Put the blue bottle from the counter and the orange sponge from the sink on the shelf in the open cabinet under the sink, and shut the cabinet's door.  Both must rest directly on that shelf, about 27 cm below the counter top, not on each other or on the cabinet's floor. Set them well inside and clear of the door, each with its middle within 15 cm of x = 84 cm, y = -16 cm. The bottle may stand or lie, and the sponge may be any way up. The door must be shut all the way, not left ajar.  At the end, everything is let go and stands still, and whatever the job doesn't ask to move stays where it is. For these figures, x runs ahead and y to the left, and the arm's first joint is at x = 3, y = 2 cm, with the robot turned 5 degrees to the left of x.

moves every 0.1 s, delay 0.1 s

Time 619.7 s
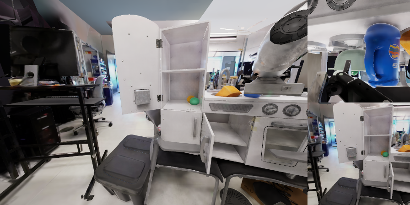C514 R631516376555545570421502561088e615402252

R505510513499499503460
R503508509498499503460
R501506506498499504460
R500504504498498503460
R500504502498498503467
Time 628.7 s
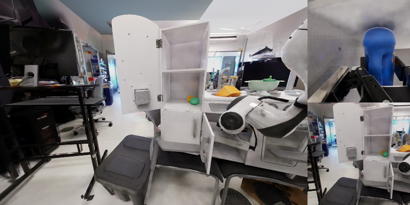C514 R625584396556546569422501563046e612460284

R498505498
R498505498
R498503498499500501517
R498501498499500501517
R498501498499500501517
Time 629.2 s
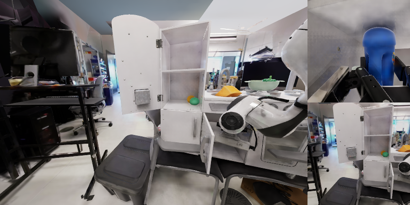C514 R624584396555547569422500563055e613460284

R500498499500500500508
R501495501
R502493502
R502492502
R502492502
R502493501
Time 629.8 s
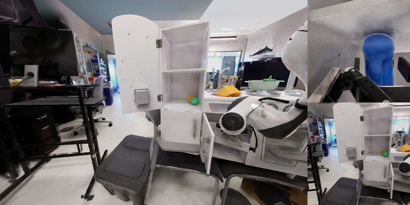C514 R624585395555548568422500562063e613460284

R502494501
R501494500
R501495499
R501495499
R501496499
R501497498
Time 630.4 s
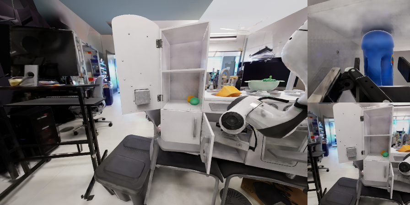C514 R624584396555548569422500562063e613460284

R501498497
R501499497
R501499497
R500499497
R500499498
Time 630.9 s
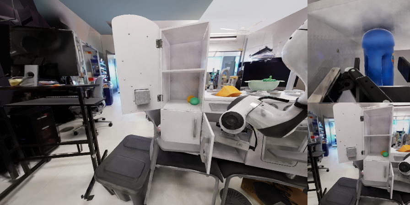C514 R624584396555547569422500563063e613460284

hold
hold
R490498488
R481497477
R479497476
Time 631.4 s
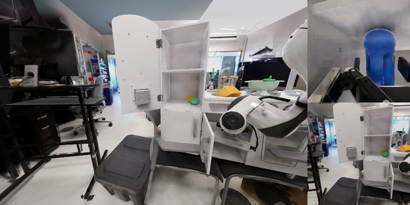C514 R623584393555547568422502562063e612458284

R475494469500500501500
R475491464498500501500
R479491464497500501500
R482488459495499501500e503467493
R484486456493499501500e506464492
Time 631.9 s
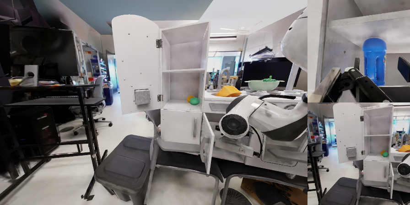C514 R614583382554549569420504560063e609450283

R484485453492499501500
R483477450489495499500
R483469448485492496500
R486459458484488493500
R489452469483486491500
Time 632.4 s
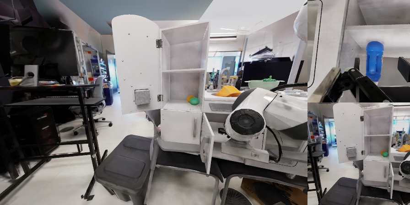C514 R607576366550554567415515551063e609436278

R492449480484484491505
R494449487484484491505
R495450490484483490508
R495451492484483490500
R495452493484483490500
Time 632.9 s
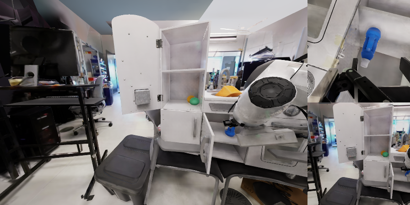C514 R605558362543559568410536526071e610418268

R494452494485483490500
R494452494485483490500
R494452495485483490500
R494451496485483490506
R494450497485482490506
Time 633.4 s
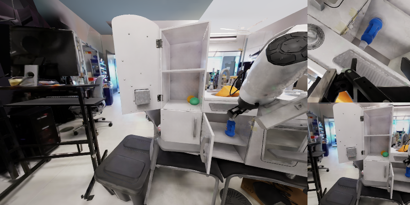C514 R603541359537565567415552497073e612406257

R493450497486482490506
R493450498486482491500
R493450498486482491500
R492449499486482491500
R493451501487481491505
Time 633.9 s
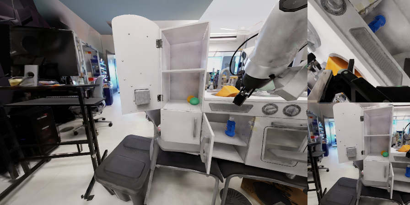C514 R601524357533571563428562468079e612397245

R494454503487481491505
R496460507488480490500
R497465511488480490500
R498474517488480491500
R499480521489480491500
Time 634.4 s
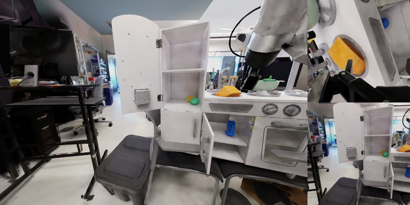C514 R601511357531576558449564443084e613392237

R501487529490479491500
R502491536491479491500
R502495542491479491500
R501500547491479492500
R500504550490479492500
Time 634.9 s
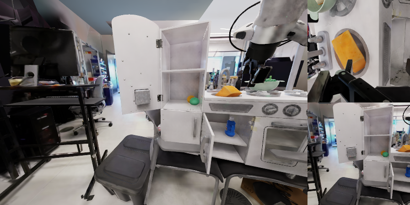C514 R606507362530578555478561424084e615393237

R499505551490479492500
R499506552491479492500
R500505552491479492500
R501505550492480493500
R501504547493483494500
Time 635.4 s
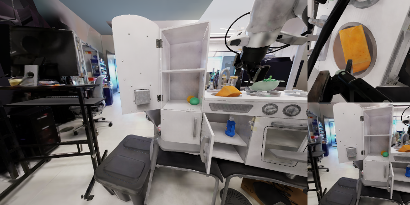C514 R608509372528581551509551415084e617397245

R501503543494486495500
R498502535496491498500
R497501532497493499500
R497501530497494500500
R497500529497494499500
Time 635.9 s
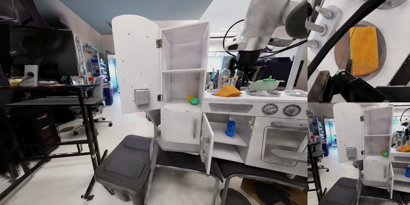C514 R610510379527582550526544414084e619400250

R498500530497495499500
R498500530498495500500
R498501529498495500500
R497501526499497502500
R497501523499499503500
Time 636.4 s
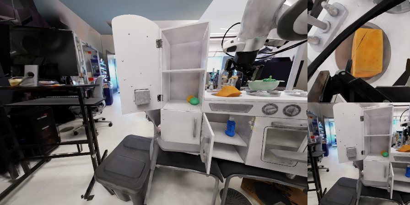C514 R611510382528583549535539415084e620402252

R496500521500500504500
R495499520500501504500
R495499519501501504500
R495499519501501504500
R497499518501501503500
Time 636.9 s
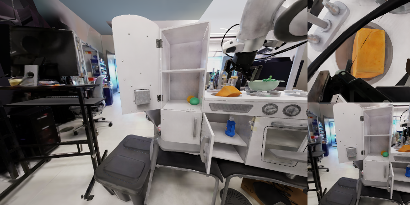C514 R611511383527583548535538415084e621403254

R499498515
R500497511
R500496506
R499497501
R499497498
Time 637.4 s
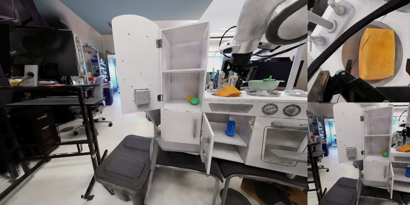C514 R610511388525583549533540415084e622405256

R500498497
R501499497
R501499497
R501499497
R501499497
R501499497
R501499497
R501499497
R501499497
R501499497
R501499497
R501499497
R501499498
R501499498
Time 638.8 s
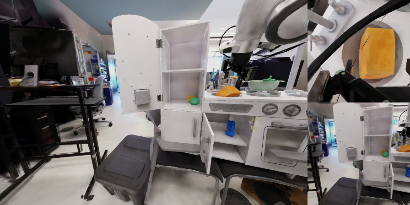C514 R610511387526583549534540415084e622405256

hold
hold
hold
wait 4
R503513509497502499500
R507525516494503498500
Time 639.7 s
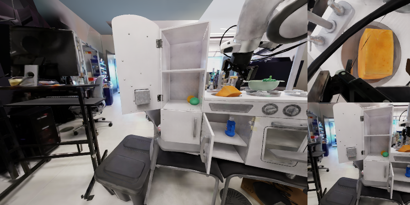C514 R611511387526583548534539414084e622405256

R506528519494503498500
R503532524495502499500
R502532526496502500500
R502530526497501501500
R503527525
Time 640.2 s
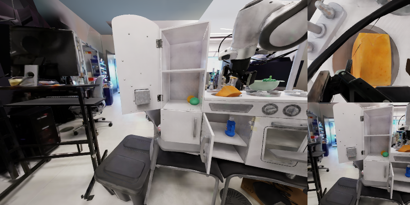C514 R614519389530585542531533411084e622410261

R503525524
R503525523
R501519521500499500460
R499514518500499500460
R497509516500499500460
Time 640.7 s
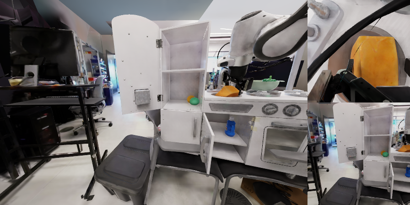C514 R616525392530586541530532410070e623415265

R497506514500499500466
R498507512500499500476
R499508511500499500481
R497489509500499500481
R496470505500499500481
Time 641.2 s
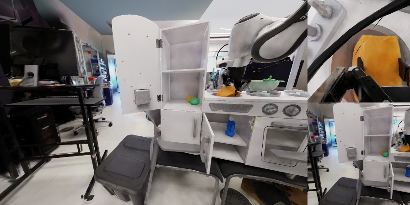C514 R616525395530586542531533411055e623416266

R495453500
R494440495e494472476
R496433490e494467471
R497430486
R498449485
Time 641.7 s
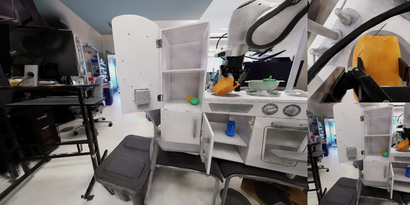C514 R615507398530585543531534411054e622412263

R498470484
R499489485
R499499485
R499501485
R499500487
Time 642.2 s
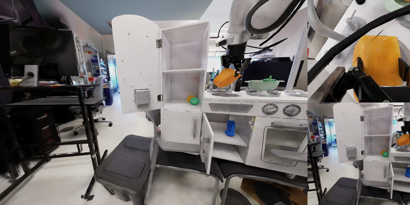C514 R614500397530585543532533411054e621408259

R500498488
R501495491
R501495493
R501496496
hold
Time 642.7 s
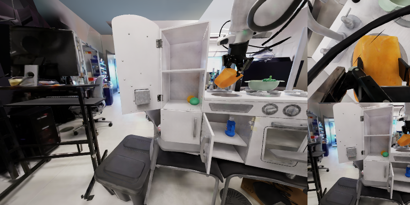C514 R614499394530586542531533411054e621407258

hold
R499502502
R499502503
R499502503
R499501503
R499501503
R500501503
R500501503
R499501503
R499501503
R500501503
R500501503
R500501503
R500501503
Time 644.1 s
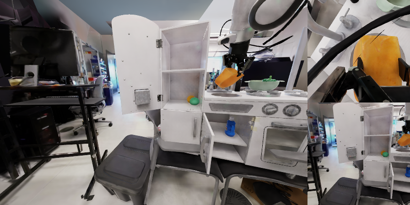C514 R614500393530586541531532411054e621406257

R500500503
R500499503
R500499503
R499499502
hold
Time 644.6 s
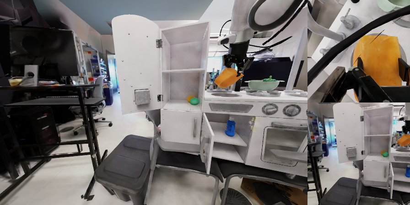C514 R614500394529586542531533411054e621406258

hold
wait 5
R495501490504506502490
R491501480508512505490
R487501470511518507490
R488500461513520507490
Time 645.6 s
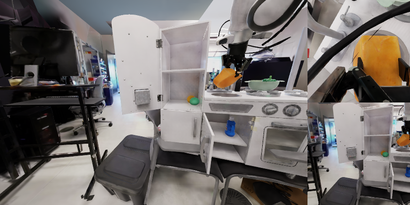C514 R611501393528586543522538410054e620405256

R490496455514522507490
R492494452515522507490
R493493451515522507490
R493493450515522507490
R493494450515522508490
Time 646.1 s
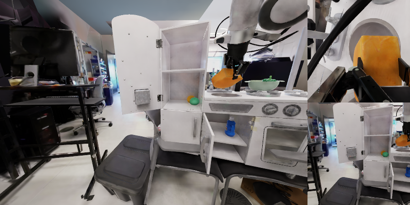C514 R604502382532582548494552415054e616400250

R493494451515522508490
R493496450515522508490
R494497450515522508490
R495507451514518506490
R497517452513515504490
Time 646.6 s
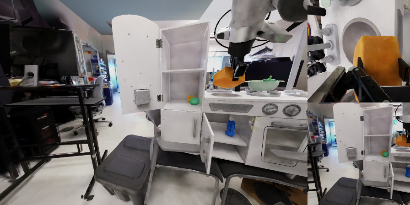C514 R597503369535578552467563429054e612395242

R499522455512511502490
R501530460510507500490
R502533465508503499490
R502536470507500498490
R502540475507499497490
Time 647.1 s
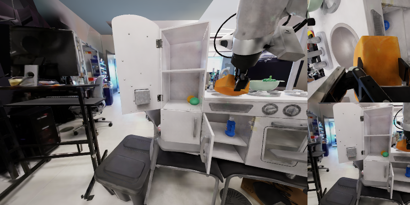C514 R593515357538573558461569439054e610395241

R502544478506498497490
R501546481506497497490
R501548485506496497490
R502549489507496497490
R502549491507496498490
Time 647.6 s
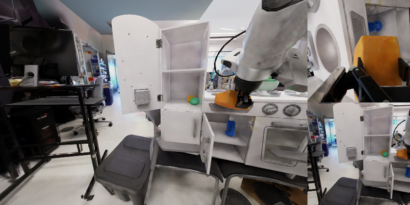C514 R592532352537567564466574442054e608399248

R502549495507496498490
R502549498507495498490e487526530
R502548502507495499490e486529530
R501549505507495499490
R500549507508495499490
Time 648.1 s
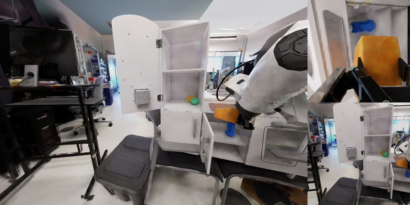C514 R592550350535562570472578445054e605409259

R500550507508494499490
R501550510508494499490
R502550514507494500490
R502548517507494500490
R504542527507495500490
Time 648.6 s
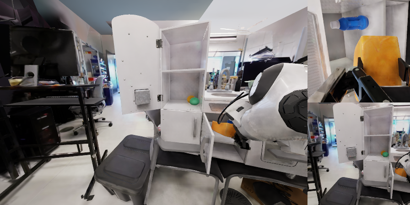C514 R593567353532555577478583449054e601422270

R506536535507495500490
R507530540507495501490
R508522546506495501490
R510515548506496501490
R510511549505497502490
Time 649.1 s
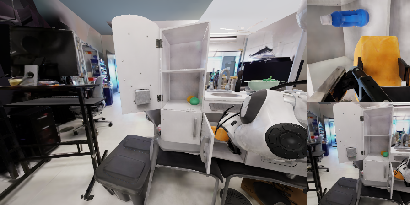C514 R595577367530549582481587455054e601436277

R511510549504497502490
R512512549502497503490
R513513549501496502490
R512513546501496502490
R511513542501496501490
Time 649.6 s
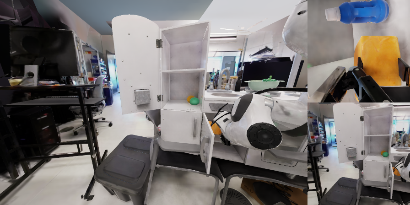C514 R599578385528544585481590460054e603445281

R509513535500496501490
R507512529500496501490
R505511524500497500490e499522504
R505509518499497500490e497517503
R503510513499497500490
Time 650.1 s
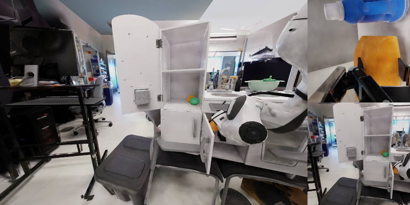C514 R602581395527542587481591462054e605454283

R500511508499497500490
R499513506499497500490
R499514504498497500490
R500514504498497500490
R501512504498497500490
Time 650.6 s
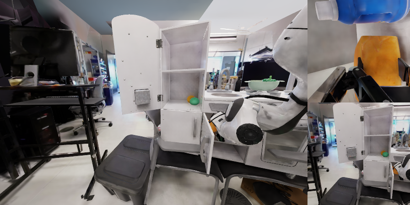C514 R602584398527542587481591463054e605458284

R501508503499497500490
R500506502499497500490e494505500
R499504501499497500490e494502499
R499503501499497500490
R499502500
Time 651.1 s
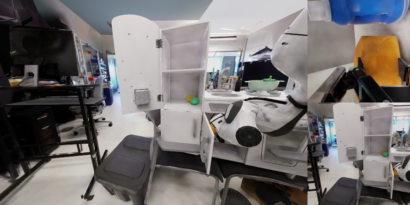C514 R602585398527541587482591463054e604460284

R500502499
hold
hold
hold
hold
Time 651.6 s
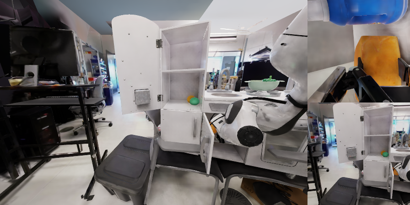C514 R603586398525542587482590461053e603460284

hold
hold
hold
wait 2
R500496500500500500517
R500492500499500500517
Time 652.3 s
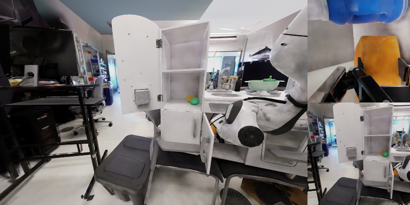C514 R602586398525542587482590461053e603460284

R500492500499500500517
R500492500499500500508
R497494488
R494496477
R491496466
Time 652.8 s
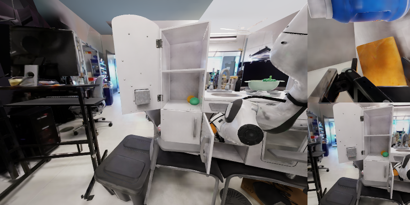C514 R601586398524543587482590460070e602459283

R490493459e483470493
R489487453500502499500e481463490
R490484447498503499500
R494482452498503499500
R497478451497505499500
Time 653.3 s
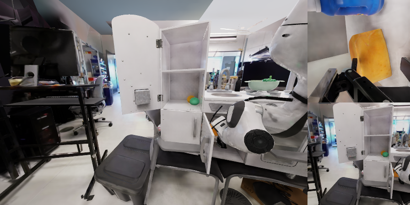C514 R595586385522546586482589457070e598451281

R500475450496506499500
R501475451496506498500
R497466447494508499490
R495459443492510499490
R493447444489512500479
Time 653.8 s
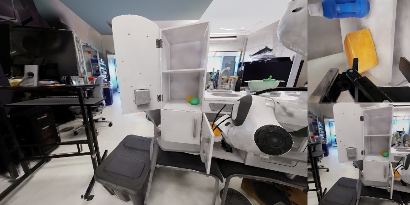C514 R593580371526552581478585453060e595438277

R492439446487513500486
R493433449485513501473
R495430452484514502484
R499448462487510501484
R503466471492505499495
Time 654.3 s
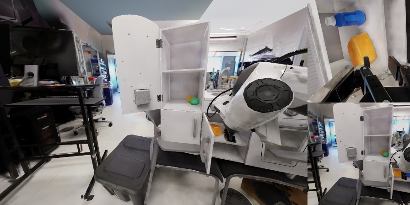C514 R588560358536565567466576445030e595420267

R507485478495502498500
R508498481495502497500
R507502485496502497500
R506501489496502498500
R504498492498501498500
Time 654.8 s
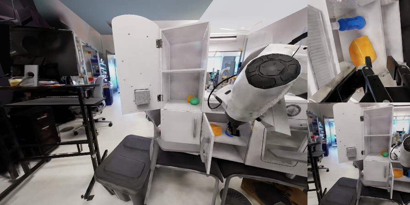C514 R588557353537567565465574443031e597414263

R504496496
R503495498
R503496500
R501497500
R500499501
